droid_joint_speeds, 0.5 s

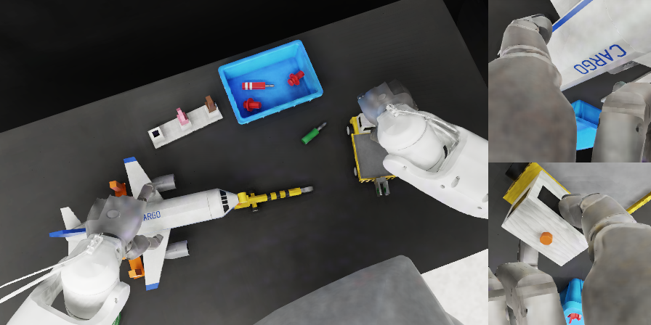R joints 33 -53 43 101 -125 39 -37, 427 -293 70, -7 -25 -97, -97 25 1, 29, tips -43 -80 196, -40 -119 196, -19 -80 96, 0 -82 92, 20 -87 81. L joints 80 -71 -15 112 -106 8 -17, 389 203 116, -2 -13 -99, 99 -14 0, 73, tips -53 61 200, -52 145 200, -17 78 100, 1 80 93, 21 83 84. Camera 256 60 998, 19 -7 -98, -35 -94 0

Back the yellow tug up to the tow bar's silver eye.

[-0.06, 0.10, 0.13, -0.12, -0.14, 0.03, 0.10, 1.00, 0.000, 0.000, 0.000, 0.000, 0.000, 0.000, 0.000, 0.000, 0.000, 0.000, 0.000, 0.000, 0.000, 0.000, 0.000, 0.00, 0.00, 0.00, 0.00, 0.00, 0.00, 0.00, 0.21, 0.000, 0.000, 0.000, 0.000, 0.000, 0.000, 0.000, 0.000, 0.000, 0.000, 0.000, 0.000, 0.000, 0.000, 0.000]
